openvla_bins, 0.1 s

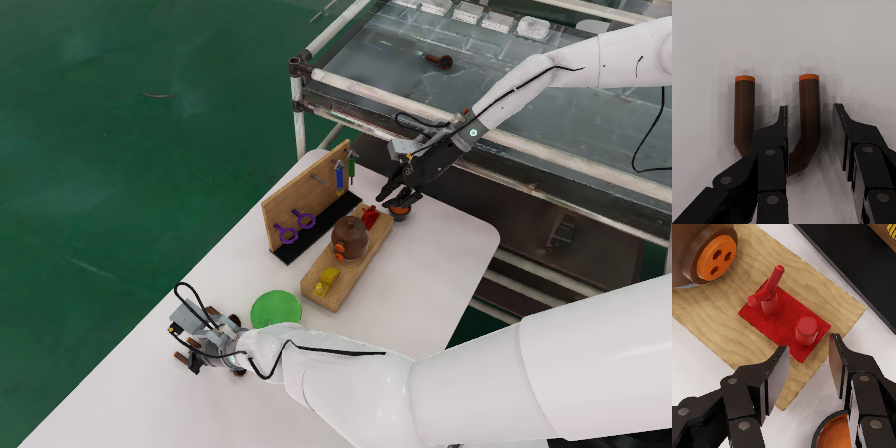R 115 -55 1080, -63 55 55, -15 -78 61, 24. L -294 258 951, -55 19 82, 54 -67 52, 24. Camera 928, 0 -61 -79

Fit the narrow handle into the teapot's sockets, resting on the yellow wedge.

128 128 128 128 128 128 69 128 128 128 128 129 129 53
